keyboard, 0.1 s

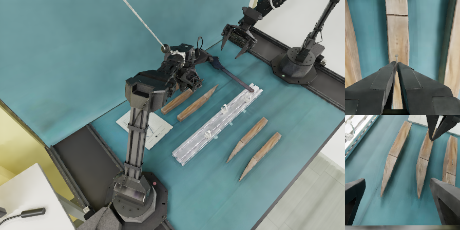R 246 642 762, -55 31 -78, -84 -21 51, 65. L 45 726 625, -1 100 -1, 67 0 -74, 0. Camera 792, 0 83 56, 100 0 0

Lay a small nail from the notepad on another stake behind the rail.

L> f4 x1
